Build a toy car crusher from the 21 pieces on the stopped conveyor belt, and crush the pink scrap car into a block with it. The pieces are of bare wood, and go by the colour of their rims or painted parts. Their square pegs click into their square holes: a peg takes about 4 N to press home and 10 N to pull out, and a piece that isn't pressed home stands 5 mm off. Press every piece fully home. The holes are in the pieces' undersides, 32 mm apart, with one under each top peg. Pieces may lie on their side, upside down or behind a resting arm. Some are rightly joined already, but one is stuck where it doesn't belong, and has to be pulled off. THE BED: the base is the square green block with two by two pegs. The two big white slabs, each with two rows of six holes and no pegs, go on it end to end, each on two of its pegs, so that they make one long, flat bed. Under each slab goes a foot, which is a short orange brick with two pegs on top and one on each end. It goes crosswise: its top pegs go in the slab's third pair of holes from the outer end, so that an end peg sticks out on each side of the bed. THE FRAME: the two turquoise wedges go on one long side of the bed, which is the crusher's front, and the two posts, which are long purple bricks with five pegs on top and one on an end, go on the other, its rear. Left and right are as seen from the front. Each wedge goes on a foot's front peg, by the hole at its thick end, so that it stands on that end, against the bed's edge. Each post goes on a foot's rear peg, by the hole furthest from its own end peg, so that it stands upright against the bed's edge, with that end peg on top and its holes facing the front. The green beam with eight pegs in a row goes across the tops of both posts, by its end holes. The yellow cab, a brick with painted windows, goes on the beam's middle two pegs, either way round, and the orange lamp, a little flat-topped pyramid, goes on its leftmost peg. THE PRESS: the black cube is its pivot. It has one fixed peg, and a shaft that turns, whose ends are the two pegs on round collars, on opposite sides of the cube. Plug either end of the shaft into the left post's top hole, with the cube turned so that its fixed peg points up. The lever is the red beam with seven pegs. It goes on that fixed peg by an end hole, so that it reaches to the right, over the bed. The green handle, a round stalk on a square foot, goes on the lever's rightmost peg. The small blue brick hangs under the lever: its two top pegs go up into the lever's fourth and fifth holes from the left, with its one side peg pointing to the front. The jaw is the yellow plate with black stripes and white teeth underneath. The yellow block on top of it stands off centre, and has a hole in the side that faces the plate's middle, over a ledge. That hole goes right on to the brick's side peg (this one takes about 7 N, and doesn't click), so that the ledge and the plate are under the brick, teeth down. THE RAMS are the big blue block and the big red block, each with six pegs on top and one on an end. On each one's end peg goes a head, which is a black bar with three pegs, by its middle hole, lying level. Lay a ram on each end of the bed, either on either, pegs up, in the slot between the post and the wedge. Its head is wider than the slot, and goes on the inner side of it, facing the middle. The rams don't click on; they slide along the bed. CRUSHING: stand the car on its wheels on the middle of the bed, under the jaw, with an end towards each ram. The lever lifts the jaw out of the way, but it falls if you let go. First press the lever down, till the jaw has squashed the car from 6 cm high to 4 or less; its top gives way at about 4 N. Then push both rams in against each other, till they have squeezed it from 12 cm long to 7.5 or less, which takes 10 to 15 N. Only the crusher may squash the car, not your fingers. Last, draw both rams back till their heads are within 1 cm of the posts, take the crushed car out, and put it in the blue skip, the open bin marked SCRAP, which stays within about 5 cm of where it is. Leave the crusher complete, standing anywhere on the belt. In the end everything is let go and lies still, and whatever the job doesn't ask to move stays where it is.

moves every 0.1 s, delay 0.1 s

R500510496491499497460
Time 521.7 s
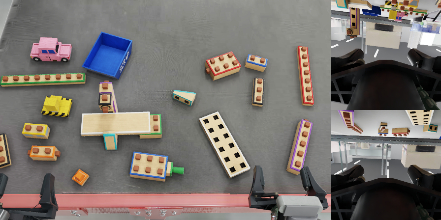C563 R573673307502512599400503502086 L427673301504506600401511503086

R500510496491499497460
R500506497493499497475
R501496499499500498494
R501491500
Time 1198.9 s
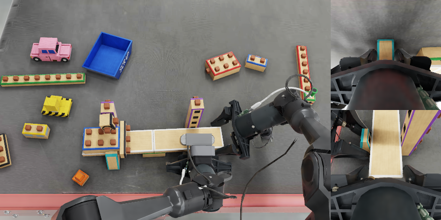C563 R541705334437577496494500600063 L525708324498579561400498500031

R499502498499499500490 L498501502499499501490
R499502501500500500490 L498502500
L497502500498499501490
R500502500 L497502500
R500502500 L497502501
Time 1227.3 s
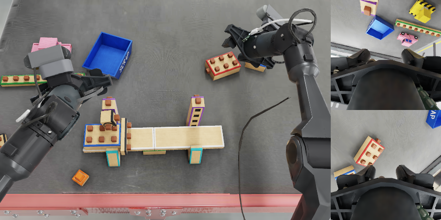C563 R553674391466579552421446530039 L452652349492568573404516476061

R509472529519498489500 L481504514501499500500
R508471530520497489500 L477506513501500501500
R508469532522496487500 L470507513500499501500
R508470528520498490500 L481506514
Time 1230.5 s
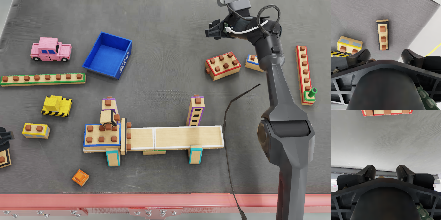C563 R547679420472566570407498464039 L392690323481592535406494466061

R507463515517502495500 L499522509499498494500
R506462515517502495500 L499522509499497495500
R506463515517502495500 L500522509499497495500
R506464515516502495500 L500522508499497495500
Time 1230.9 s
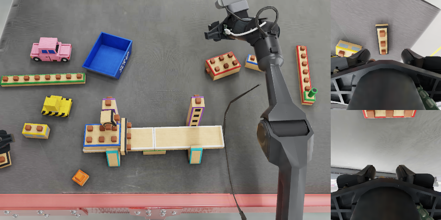C563 R547681421472567569407501462039 L392694322483593533406495467061

R507463515516503496500 L499520509499497495500
R507461514516503496500 L499518510500497495500
R507457514517503497500 L500515510501497495500
R507455514517503497500 L501514511501497496500
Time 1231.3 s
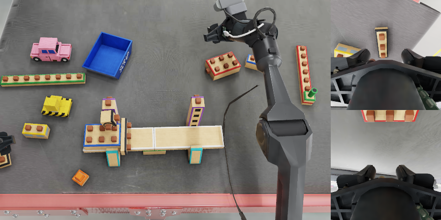C563 R547683421473568568408502462039 L392695321484594531406495466061

R507455514517503497500 L501514511501497496500
R507455514517503497500 L501514511501497496500
R507455514517503497500 L501513511501497496500
R507455514517503497500 L501514511501497496500
R507455514517503497500 L501514511501497496500
R507455514517503497500 L501513511501497496500
R506457513516503498500 L501513511501497496500
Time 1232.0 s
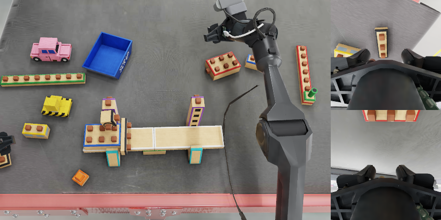C563 R547682421474567569408503462039 L392695321484594531406495466061

R505462511514503499500 L501514511501497496500
R504473509511502500500 L501514511501497496500
R503480508509502500500 L501513511501497496500
R503483508508502500500 L501513511502497496500
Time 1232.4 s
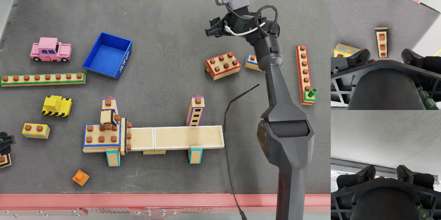C563 R548676423475562574407507463039 L392695321484594531406495466061

R503485507507502500500 L501513511502497496500
R503485507507502500500 L501513511501497496500
R503485507507502500500 L501513510501497496500
R503485507507502500500 L501513510501497496500
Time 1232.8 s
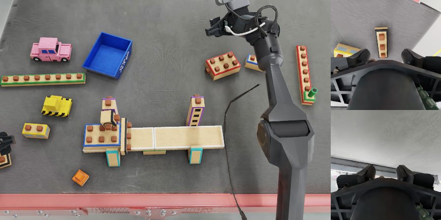C563 R548676423475562574407507463039 L392695321484594531406495466061

R503485507507502500500 L501513510501497496500
R503485507507502500500 L501513510501497496500
R502486506506502501500 L501513510501497496500
R502490504504501501500 L501511509501498496500
R501494502 L501507506501498497500
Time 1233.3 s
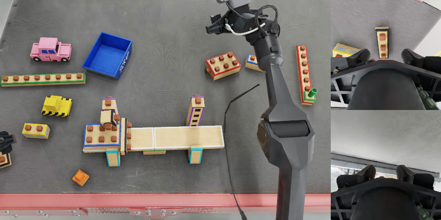C563 R548673424476559577407509464039 L392697323485594531406497466061

R501496501 L500503503
R501496501 L500501502
R501496502
R501497501
R501497501
R501497502
R501497501
